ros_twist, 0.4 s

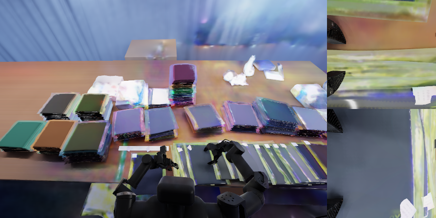R 458 -291 34, -5 50 -87, 99 11 0, 105. L 366 -13 24, 5 -46 -89, 7 -89 46, 50. Camera -78 28 1266, 67 4 -74, 3 -100 -3

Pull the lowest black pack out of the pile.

right_twist: {linear: {x: -0.001, y: 0.000, z: 0.006}, angular: {x: 0.00, y: 0.00, z: 0.00}}
right_gripper: {position: 0.105}
left_twist: {linear: {x: 0.003, y: -0.004, z: 0.010}, angular: {x: -0.01, y: -0.01, z: 0.00}}
left_gripper: {position: 0.036}
